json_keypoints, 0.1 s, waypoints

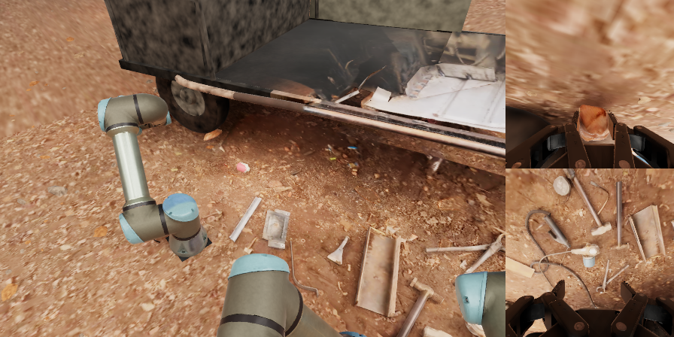R 376 -470 423, 49 -2 -87, 3 100 -1, 88. L 305 1186 38, 71 23 -67, -31 95 0, 47. Camera -256 -338 1103, 45 57 -69, 79 -62 0
{"right": {"points": [316.8, -467.7, 527.8, 374.1, -524.2, 423.8, 377.2, -416.7, 422.8]}, "left": {"points": [219.3, 1158.6, 118.2, 294.3, 1217.7, 38.2, 314.8, 1154.3, 38.3]}}

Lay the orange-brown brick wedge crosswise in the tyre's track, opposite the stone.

{"left": {"points": [224.9, 1153.1, 113.8, 305.9, 1192.7, 33.4, 313.9, 1166.9, 33.4]}}
